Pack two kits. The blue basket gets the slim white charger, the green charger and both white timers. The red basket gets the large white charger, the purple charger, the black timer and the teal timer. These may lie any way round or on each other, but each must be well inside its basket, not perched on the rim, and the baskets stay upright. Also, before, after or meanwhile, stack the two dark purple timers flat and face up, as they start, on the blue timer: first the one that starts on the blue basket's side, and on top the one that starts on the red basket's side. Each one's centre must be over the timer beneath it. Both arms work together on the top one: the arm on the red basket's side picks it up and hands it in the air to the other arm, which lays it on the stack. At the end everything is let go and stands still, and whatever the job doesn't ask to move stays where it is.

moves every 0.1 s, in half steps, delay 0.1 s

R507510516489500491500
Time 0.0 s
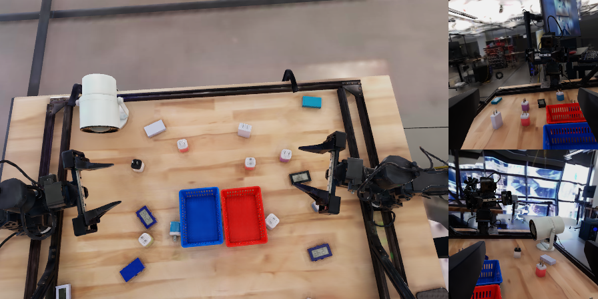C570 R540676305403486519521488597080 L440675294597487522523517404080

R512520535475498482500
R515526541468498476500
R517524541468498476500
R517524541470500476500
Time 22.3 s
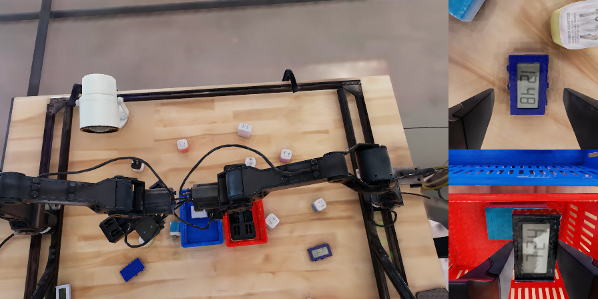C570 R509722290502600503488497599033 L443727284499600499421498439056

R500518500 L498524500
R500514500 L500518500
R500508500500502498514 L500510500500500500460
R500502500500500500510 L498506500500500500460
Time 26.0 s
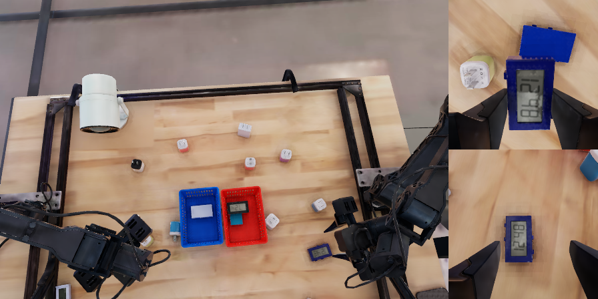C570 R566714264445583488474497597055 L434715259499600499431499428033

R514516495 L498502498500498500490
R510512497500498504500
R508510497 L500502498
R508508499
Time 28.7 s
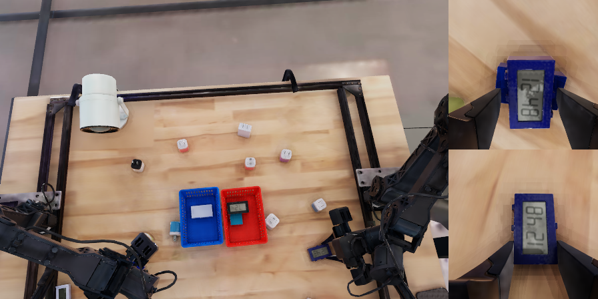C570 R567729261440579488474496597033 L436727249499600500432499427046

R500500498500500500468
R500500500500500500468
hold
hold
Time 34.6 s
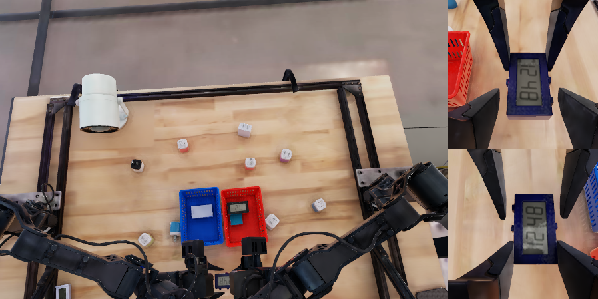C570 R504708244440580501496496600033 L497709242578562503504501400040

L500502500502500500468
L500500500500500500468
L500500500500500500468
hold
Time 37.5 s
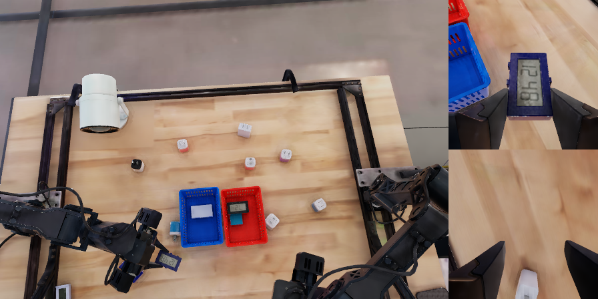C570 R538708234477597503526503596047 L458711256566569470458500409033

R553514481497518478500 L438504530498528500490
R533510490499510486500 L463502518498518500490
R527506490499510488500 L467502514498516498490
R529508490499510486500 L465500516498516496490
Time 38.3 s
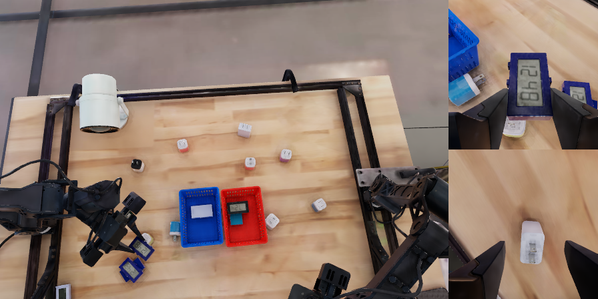C570 R550711229495600504540499592047 L444711263559566454439499421033

R516504493500506494500 L479502509498510498490
R512504495500504494500 L484500507500506498490
R510504497500504494500 L488500505500506500490
R508502499 L490502505
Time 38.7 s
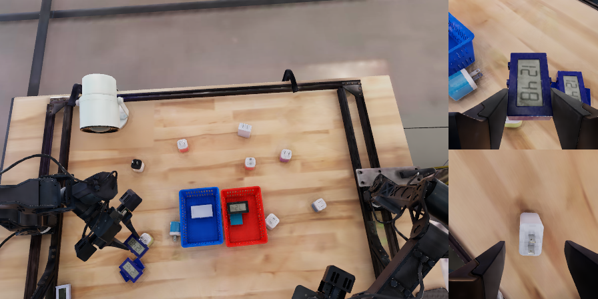C570 R553711229499600504543496590047 L440711265557565450435499424033

R508502497500502496500 L492500505498504498490
R508502497 L492500505498504498490
R508502497498504496500 L490500503498504500490
R506502498 L492500501
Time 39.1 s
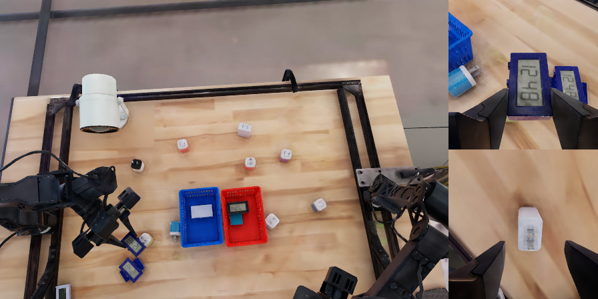C570 R554712228501600505544496589047 L439711266556564448433499426033

hold
hold
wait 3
R498516498 L497508482
R498530496 L494512464
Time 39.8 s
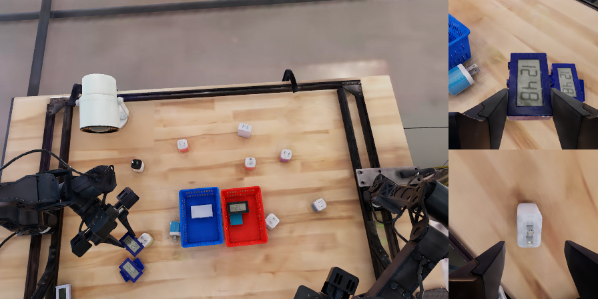C570 R555712228502600504545496589047 L438711265556564448432499427033

R500544498 L489520447
R500548498502502500500 L488524441
R500542500 L490528445
R500534500 L491532453
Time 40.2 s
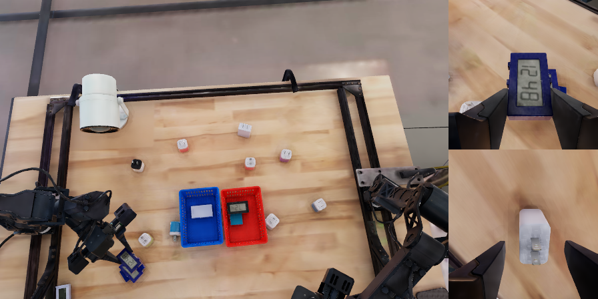C570 R555721227502600504546495589047 L436716254555565447432499427033

R502524500 L496532474
R500518500 L497530488
R500510500500500500460 L498522498
R500504502500502500460 L498518500
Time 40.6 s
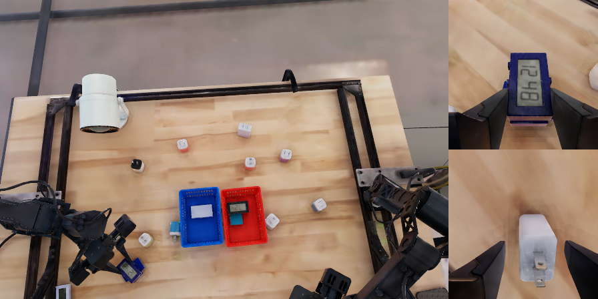C570 R555724227502600504546495589041 L435721250556565448432499427033

R500502500500500500465 L500508502500500500515
R500502502500500500476 L500502500500500500515
R500500502500500500476 L500500500500500500514
R502500500500500500476
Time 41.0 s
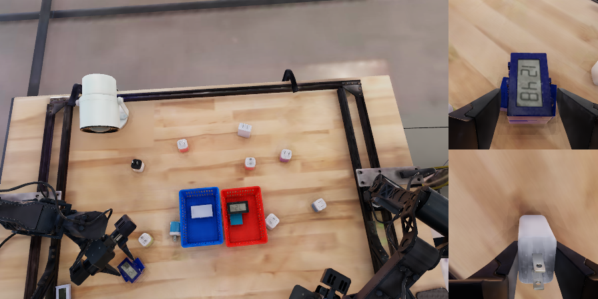C570 R555725227502600504547496588025 L435723250555565448432499427047

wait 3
R500488502
R498472500
R494450500500496500490 L496486504
R494438504500494500490 L489474509
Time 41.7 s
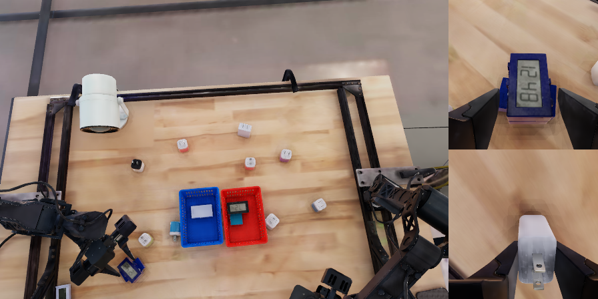C570 R555720227502600504546495588025 L435722251556564448432499427047

R483436515500490500490 L483460513502498504500
R476438522498486500490 L479452513501496510500
R466450532498484502490 L472466502501490522500
R462456536498484502490 L466484494502486532500
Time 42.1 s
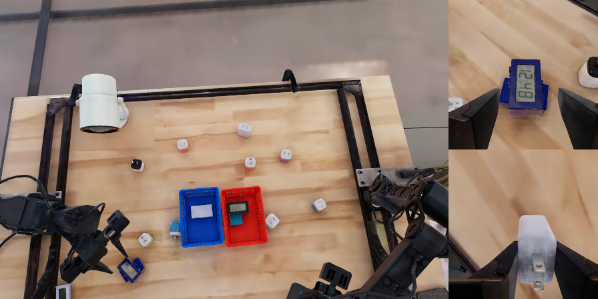C570 R551709232502600504538495592025 L431714252552569449434495425047

R455470541500484500490 L461498483502484536500
R455478543500484500490 L463502482504482536500
R453488545500484500490 L463506482506480534500
R453494547500484502490 L463508482506480534500
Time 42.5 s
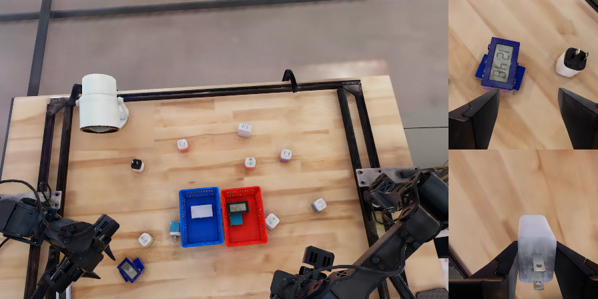C570 R543705239502600504530495595025 L424713249541580456444484418047

R453498547500484502490 L463508482506480534532
R453498545500484500490 L463508482508480535532
R453498545500484500490 L463508482510480533520
R453496543500484500490 L463508482510478533500
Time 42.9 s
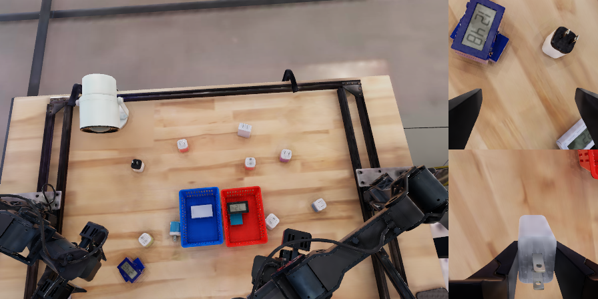C570 R533704249502600504517496598025 L416715245524591466463476410078

R453498543500486500490 L463508480510478533500
R453498545500486500490 L463508482512476533500
R455498545500486500490 L463508480514476531500
R455498543500484502490 L463506480514478531500
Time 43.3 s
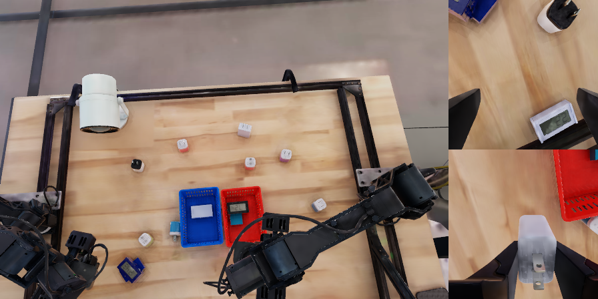C570 R525704257503600504509496600025 L410716241510596475480477405078

R455500541498484502490 L463506480514476529500
R455502543500486500490 L465508482516476529500
R474500526500492500490 L479506489511486517500
R478500523500492500490 L483504491509488515500
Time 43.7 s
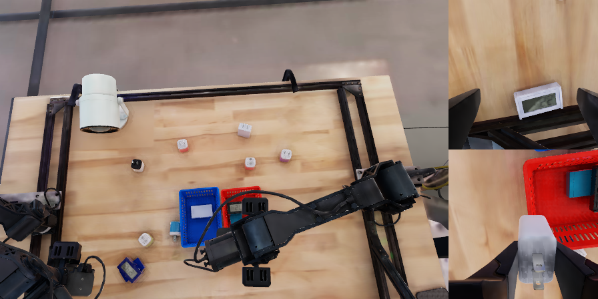C570 R516705266502600504499496600025 L403717237494599485500485401078

R475502520500492500490 L479504489509488517500
R472502526500492500490 L479502489511486517500
R485500515 L486502493507490511500
R487504511500496502490 L488502495505494508500
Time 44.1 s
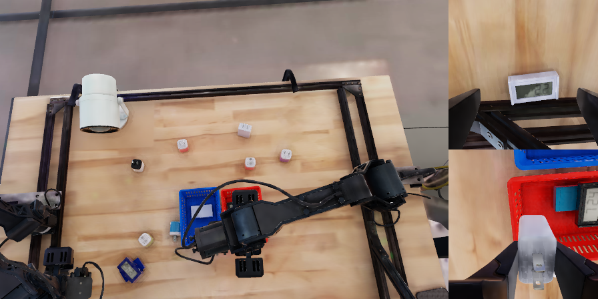C570 R512705270503600504495496600025 L400718235485598491509492401078

R487506511500494502490 L488502493505494508500
R487506511 L488502493505494508500
R489506509500496500490 L490502495506494506500
R491504507 L492502497506494504500
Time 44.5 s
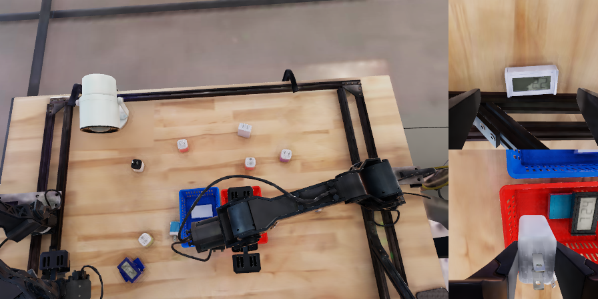C570 R510707272502600504491497600025 L397719234480598494513496401078

R492502505 L492502497506494504500
R492502505500498500490 L492502497504496506500
R492502505498496502490 L494502496504496506500
R494502506 L494502496504496504500
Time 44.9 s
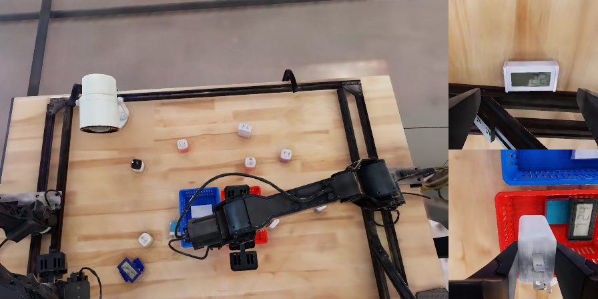C570 R508708273502600503490497599025 L396719233478597496516499401078

R498502504
hold
hold
hold
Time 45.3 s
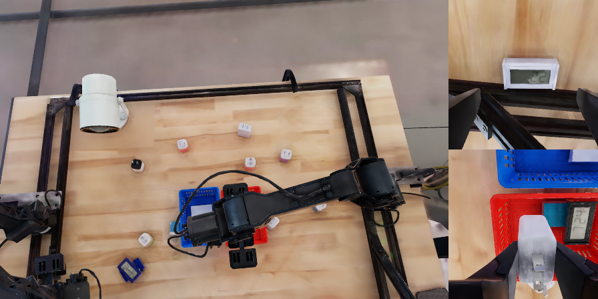C570 R508708274502600503489497599025 L396719233476597497518501402078

R498512500 L498514498
R498528498 L494528498500502500500
R498544498 L492538495
R498552498 L492542493498504500500
R500546500 L494536496
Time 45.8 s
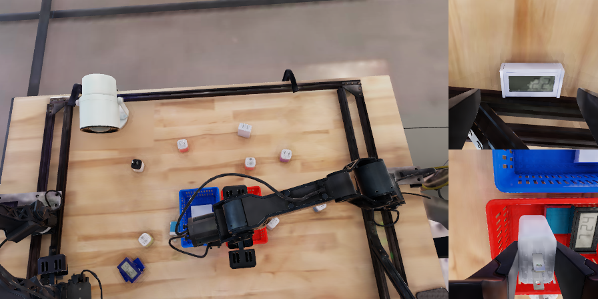C570 R508716274502600503489497599025 L394726232476597497516501401078

R500538500 L494530500
R500528500 L498522498
R500522500 L498518500
R500518500 L500508498500500500460
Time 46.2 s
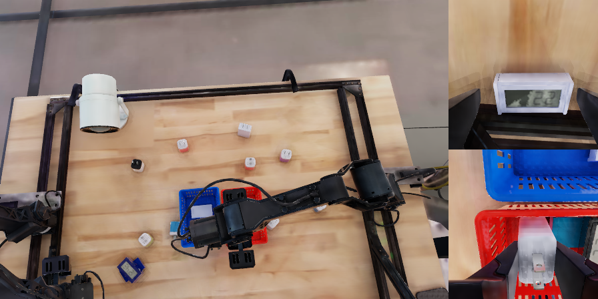C570 R508721274501600503489497599025 L394730232476597497515501401078

R500514500 L498504500500500500460
R498506500500500500514 L500500498500500500460
R500502500502500500510 L500500498500500500460
R498498500500500500509 L500500500500500500460
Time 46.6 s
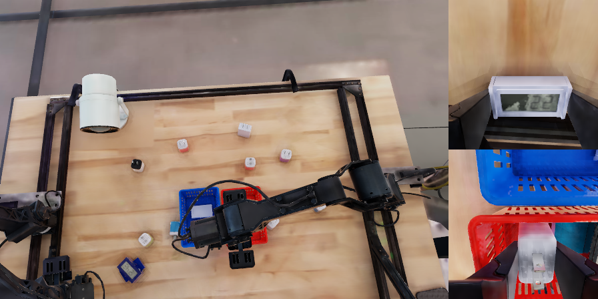C570 R508724274502600503489497599034 L394731232476597497516501401058

L500500500500500500460
hold
hold
L502484498
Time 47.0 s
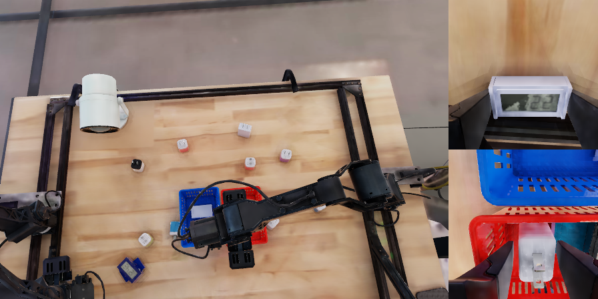C570 R508723274502600503489497599034 L394731232476597497516501401058

L500470500
R500486502 L504452502
R500468498 L506442506
R500448500 L519436511500502498490
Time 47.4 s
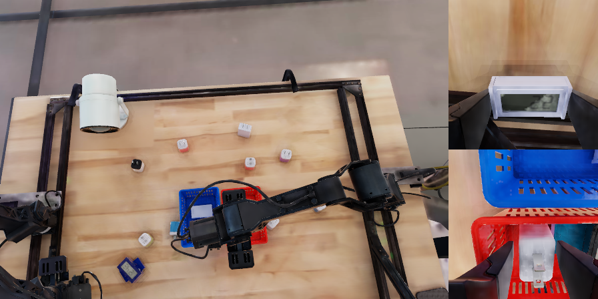C570 R507721274501600503489497599034 L394723232476597497516501401058

R502438500 L527440516
R505438508 L539448521498502496490
R509442515500504500500 L546458527
R522464534500506500500 L552470532500502496490
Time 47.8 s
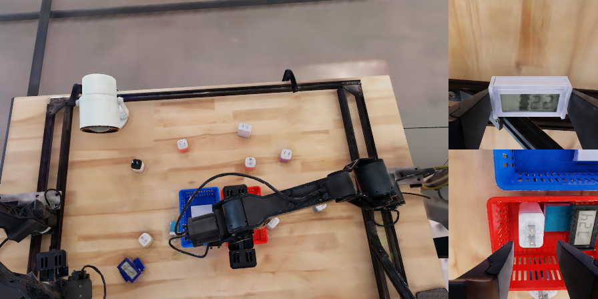C570 R508709275502600503489497599034 L401712236477597497515500401058

R531486544500508500500 L558478534
R535504552500508500516 L560488536
R533508550500506500516 L560494536500502496490
R531508548500506500510 L560498536
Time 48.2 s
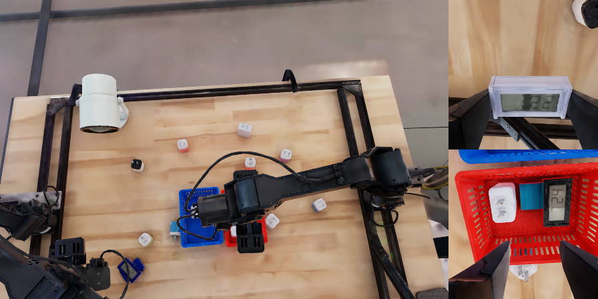C570 R514708283502600503494497600044 L412709242479598497515500401058

R533508548500508500500 L562500536
R531508546500506500500 L562500536500502496490
R531508546500506500500 L560500536
R529506544500506500500 L560500534502502496490
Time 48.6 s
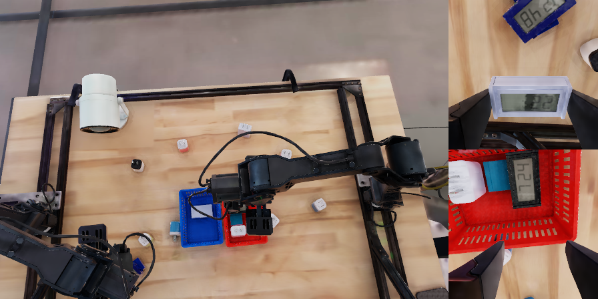C570 R521709293503600503499497600049 L425709250482598497513499401058

R529508542500506500500 L562500534
R527506542500506502500 L562500536500502496490
R529508542500506500500 L562500536
R527506540500506500500 L560500536
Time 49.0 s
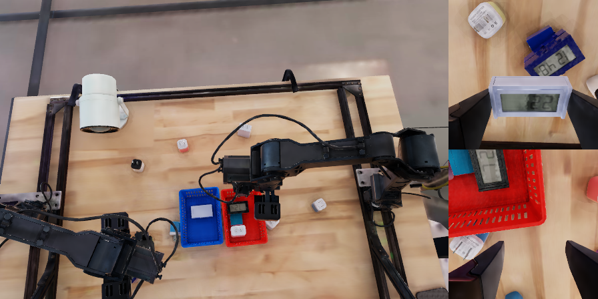C570 R527711302502600502504498600049 L438709257484599497512499401058

R528506538500506500500 L560500534500502498490
R526506538 L560500536500502496490
R524506538500506500500 L562500536
R522506536 L562500536500502498490
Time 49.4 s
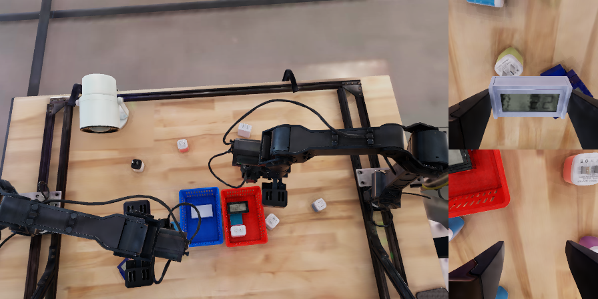C570 R531712308502600502507498600049 L448710263486599497512499401058

R524506536500506500500 L560500536502502498490
R524506534 L560500536502502496490
R524506534500504500500 L560500536
R520504531500504500500 L562500534500502496490
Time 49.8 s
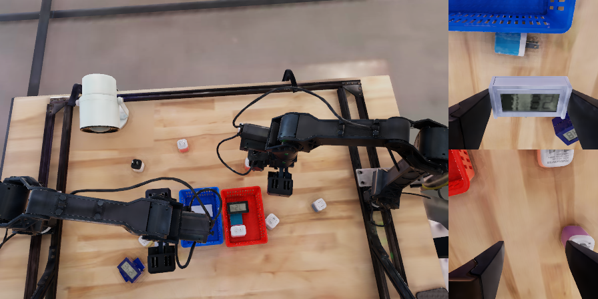C570 R536713315502600502511498599049 L460710270488599498510499401058

R520504529500506500500 L560500536
R518504529 L560502536
R520506529500504500500 L560502534500502498490
R511502517 L535502522
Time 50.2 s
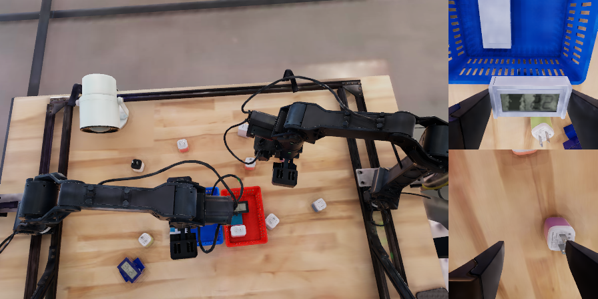C570 R540714322502600502514498599049 L474711278489599498510499400058

R509502513 L531504518
R509502515500502502500 L535506520500500498490
R511502517 L539504523
R505502508 L519502513
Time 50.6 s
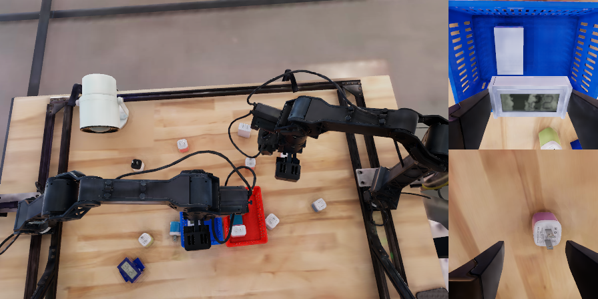C570 R542714325502600502515498599049 L480711282490600498509499400058

R506502506 L513506509
R506502506500502500500 L515508509
R505500508 L517508509
R504500506 L513506509500502498490
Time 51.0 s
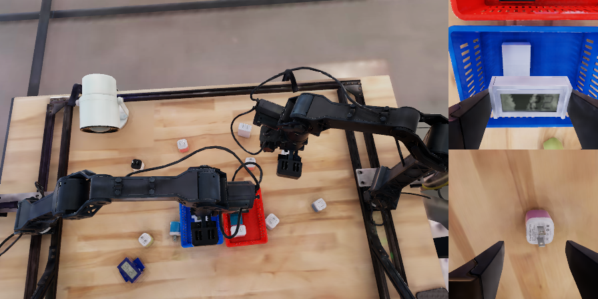C570 R543715326502600502516498599049 L484713284491600498509499400058

R504500504 L510506507
R502500504 L508506507
R502500504 L510504507
R502500504 L508506505
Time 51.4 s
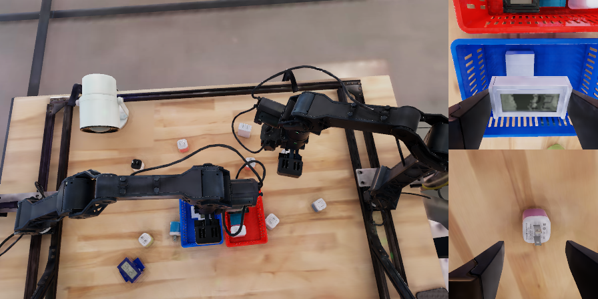C570 R544715327502600502517498599049 L486714285492600498508499400058

R502500502 L508504507
R502500502 L506504504
hold
hold
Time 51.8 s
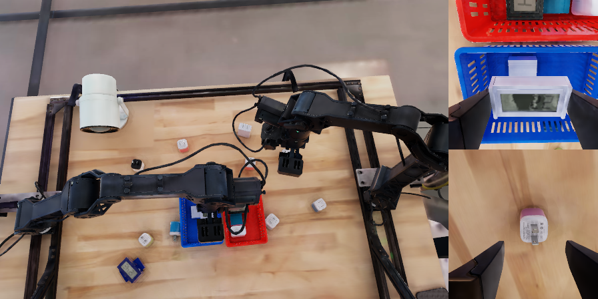C570 R544715328502600502517498599049 L487715286491600498508499400058

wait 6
R500514502 L502514502500500502490
R498530502500496500500 L504530500500502504490
R498544502 L504538500500502506490
R500548500500494500500 L504538500502502506490
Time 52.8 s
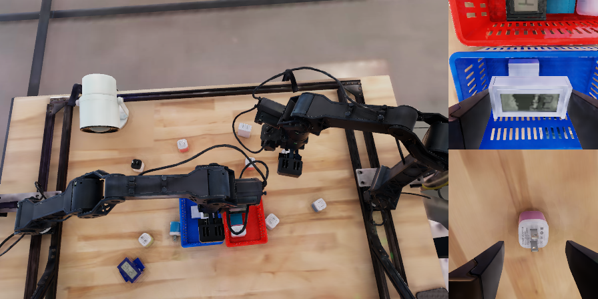C570 R544719328502600502515498599049 L487718286489599498508499400058

R500542500500494500500 L502530500
R500532500 L500524500500500504490
R500522500 L500518500
R502518500 L500514500
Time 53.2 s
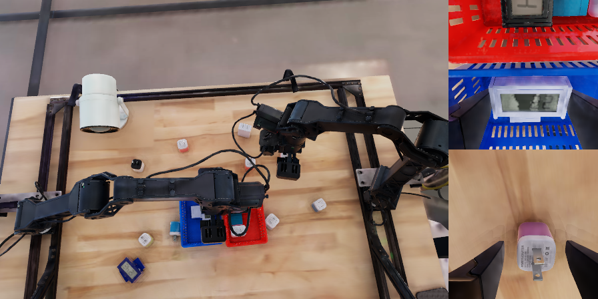C570 R544726328501600502512498599049 L487724286486599498507499400058

R500510500500500498460 L500508500500500502514
R500504500500500498460 L500504500500500502510
R500500502500500500462 L502500500500500500509
R500500500500500500472
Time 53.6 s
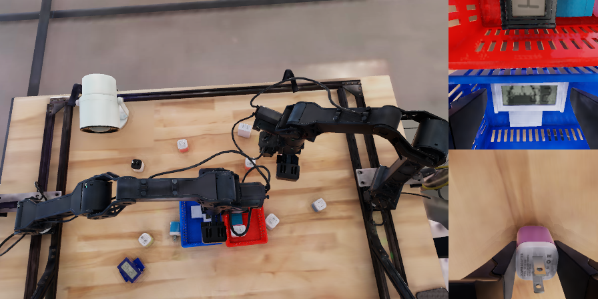C570 R544728328502600502512498599029 L487725286485599498507499400067

R500502498500500500472
R500500500500500500472
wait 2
R500488500 L500484498500500496500
R500474500 L498472498
R494454494 L490456493498510496500
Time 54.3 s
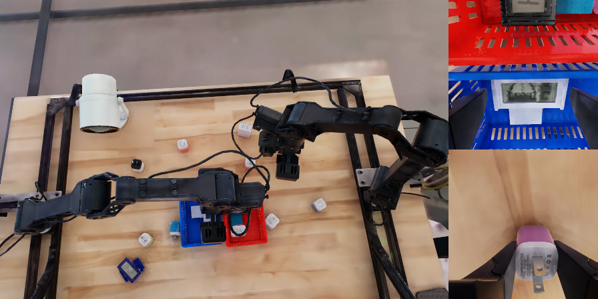C570 R544726328502600502512498599029 L487724286486599498507499400067

R493444489500498500490 L483448491498518496500
R486442475500494500490 L467454486498524498500
R480448465500494500490 L457464481498526498500
R473458452500492500490 L451474479496528496482
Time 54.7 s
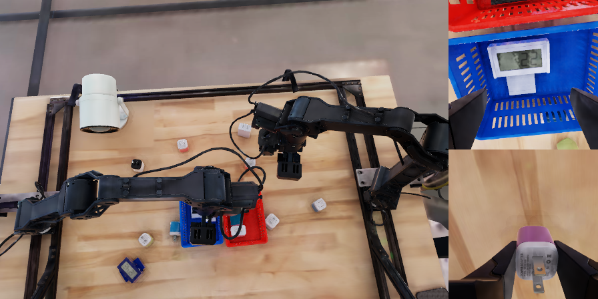C570 R542716325502600502509498600029 L482715284488599499495498400067

R469468448500492500490 L449482479496528496482
R468478444500492502490 L449490477498526496489
R468484444500494502490 L449494477498526496500
R468492442500494500490 L449498477498526496500
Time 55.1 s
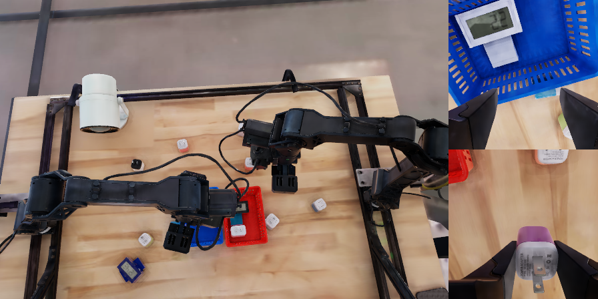C570 R536710315502600503504497600029 L472711279490600498476496403050

R466494440500494500490 L451500479498526496500
R466496440500494500490 L453500479500524496500
R468496440500494500490 L453500479500522496500
R468498440498492500490 L453502479498522496500
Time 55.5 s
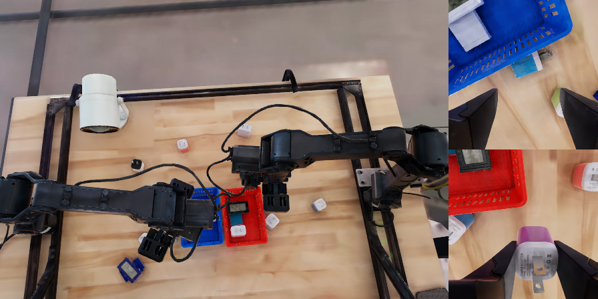C570 R528709301501600503499497600029 L461711275493600499458496409050

R466496440500492500490 L455504481498524496500
R464496439500494500490 L457506483500524496500
R468498440500494498490 L457506483500522496500
R480498465 L475502488500512496500
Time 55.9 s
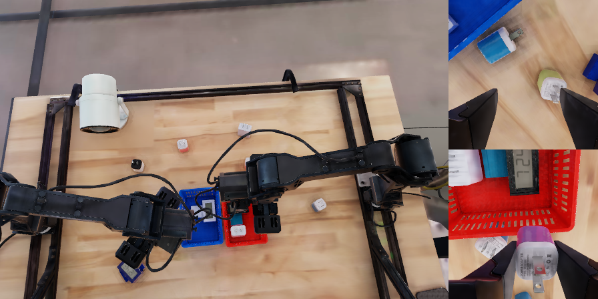C570 R522709291502600503494497600029 L453712272495600499446497416050

R484498467500496500490 L481506491500510498500
R482500467500496500490 L481508491500512498500
R478498462 L477508488500514498500
R487498479 L486504493500508498500
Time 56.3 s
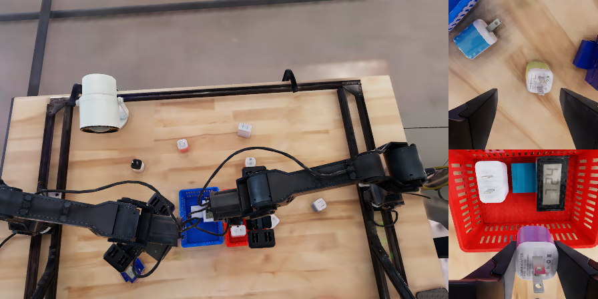C570 R518709284502600504491497600029 L448713269497600499439497421050

R491498483500498500490 L492506495500506498500
R491498481 L494506498
R489498479 L492508497500506498500
R491500485 L494506498
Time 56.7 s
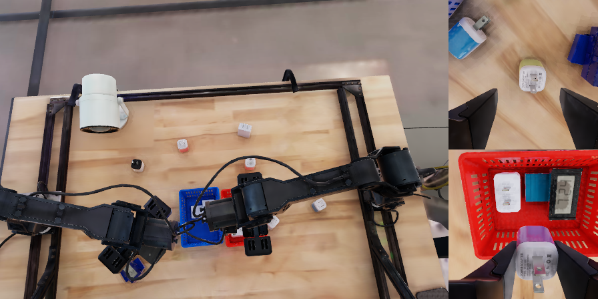C570 R516708280501600504490497599029 L446714269498600499436498423050

R493500489500498500490 L496506498500504500500
R495500490 L496504498
R495500490 L496502498500504498500
R497500490 L496502498
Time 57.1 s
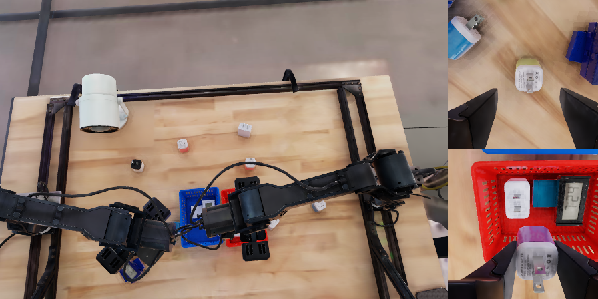C570 R515709277501600504488497599029 L444716268498600499434498425050

R495498490 L496504498500504498500
R496498494 L498502498
hold
hold
